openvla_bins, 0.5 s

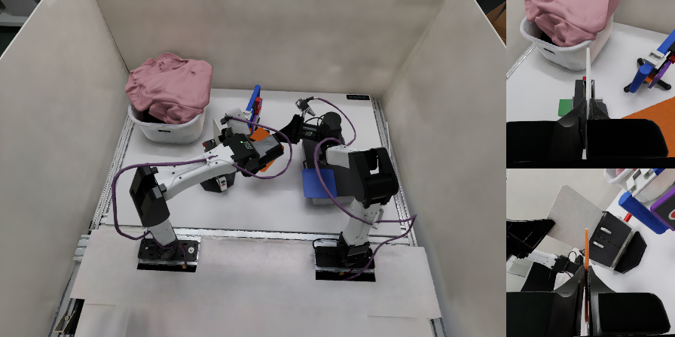R 72 -114 951, -98 -19 4, 6 -10 99, 4. L -91 -96 868, -46 -63 63, 89 -34 31, 4. Camera 988, 2 -48 -87

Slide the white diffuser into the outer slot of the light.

128 128 128 128 128 128 0 128 130 128 130 130 125 0
